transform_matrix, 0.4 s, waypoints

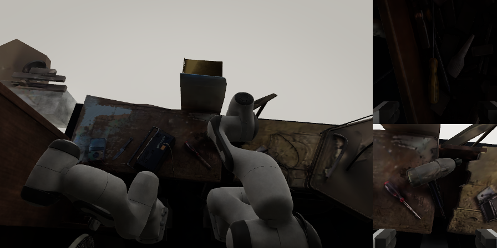R 326 -206 312, 0 -1 -100, -2 -100 1, 78. L -4 457 -34, -21 3 -98, 92 -32 -20, 78. Camera -110 12 1247, 45 -1 -89, -1 -100 0
right matrix: 1.000 -0.016 -0.001 0.326 -0.016 -1.000 -0.005 -0.206 -0.001 0.005 -1.000 0.312; gripper: 0.078
left matrix: 0.323 0.924 -0.207 -0.004 0.946 -0.324 0.029 0.457 -0.040 -0.205 -0.978 -0.034; gripper: 0.078

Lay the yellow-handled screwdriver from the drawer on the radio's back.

left matrix: 0.325 0.923 -0.208 -0.007 0.944 -0.328 0.021 0.452 -0.049 -0.203 -0.978 -0.036
